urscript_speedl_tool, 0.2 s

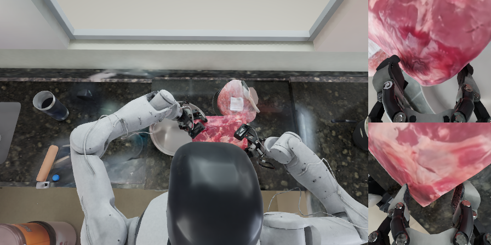R 264 1045 263, -40 89 22, 67 13 73, 72. L 58 1043 373, 64 76 -10, -67 49 -56, 88. Camera 1164, -1 94 35, 100 1 0

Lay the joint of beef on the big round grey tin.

speedl(in_tool([0.103, -0.078, 0.068, -0.02, 0.00, 0.05]), a=5) # right
rq_move(109) # right
speedl(in_tool([-0.067, 0.075, -0.104, -0.03, 0.02, 0.06]), a=5) # left
rq_move(82) # left
